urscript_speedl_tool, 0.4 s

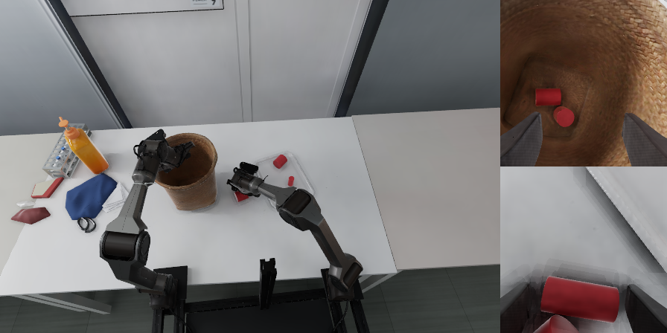R -31 1041 583, 11 94 33, 95 0 -32, 73. L -272 794 570, 5 88 48, 83 -30 47, 61. Camera 1057, -2 83 56, 100 3 0

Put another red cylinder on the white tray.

speedl(in_tool([-0.001, 0.000, 0.001, 0.00, 0.00, 0.00]), a=5) # right
rq_move(66) # right
speedl(in_tool([0.000, 0.000, 0.000, -0.01, 0.00, 0.00]), a=5) # left
rq_move(97) # left
